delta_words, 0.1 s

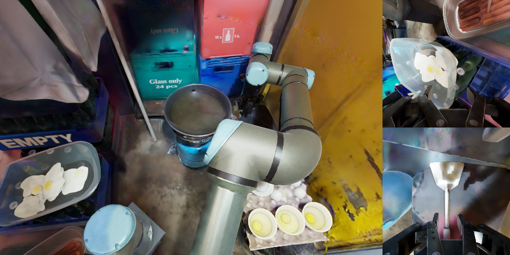R 261 797 605, -2 97 -24, 96 9 28, 39. L -670 644 141, 41 78 48, -75 58 -31, 70. Camera 1005, 0 84 54, 100 0 0

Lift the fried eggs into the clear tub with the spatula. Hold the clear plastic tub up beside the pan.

done
